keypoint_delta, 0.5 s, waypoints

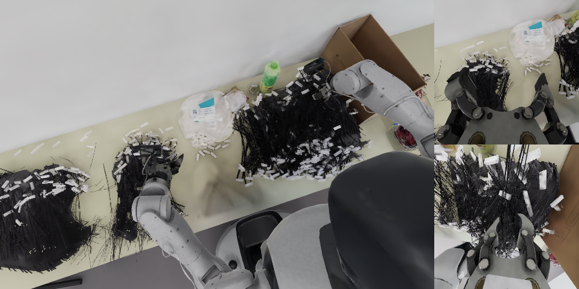R 401 964 469, -13 97 22, 85 0 52, 30. L -192 947 219, -1 60 80, 100 -2 3, 121. Camera 1156, 0 96 26, 100 0 0

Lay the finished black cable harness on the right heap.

R521517517529500516478499485
